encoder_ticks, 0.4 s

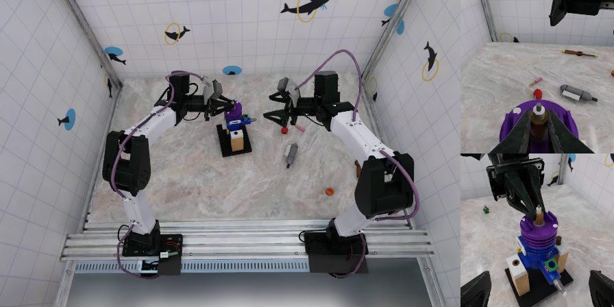R joints 11 92 71 -16 -56 -31, 382 -97 260, 30 90 -32, 95 -32 0, 75. L joints -16 109 81 -3 63 29, 423 34 229, 14 -96 -24, -99 -14 -2, 13. Camera -174 2 945, 49 4 -87, 0 -100 -4
2174,3090,2860,1871,1405,1697,75,1865,3292,2968,2011,2763,2382,13

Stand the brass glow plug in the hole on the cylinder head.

2174,3090,2860,1871,1405,1697,74,1865,3292,2969,2011,2763,2382,28
